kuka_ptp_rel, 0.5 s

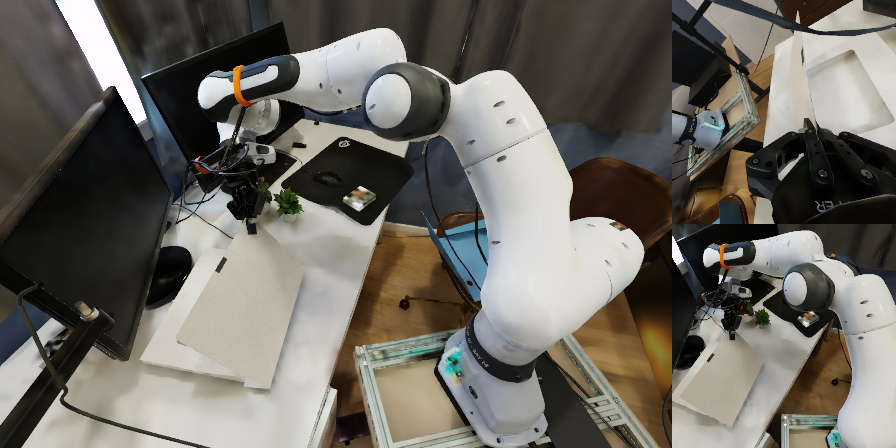R joints 20 52 29 -71 13 78 88, 346 465 202, -81 -2 -58, 38 75 -55, 3. Camera -159 353 733, 67 -13 -73, -20 -98 0

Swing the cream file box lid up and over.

PTP_REL {A1 -0.43, A2 0.02, A3 0.66, A4 -0.25, A5 -0.37, A6 0.22, A7 0.20}
GRIP(0.0)
